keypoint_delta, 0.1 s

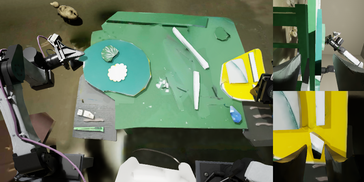R 434 696 223, -1 76 65, 100 3 -2, 32. L -246 725 391, 89 2 45, 1 -100 3, 57. Camera 714, -2 95 31, 100 3 0

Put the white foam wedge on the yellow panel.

R498493493486502498516503497 L490498501496495505496504504
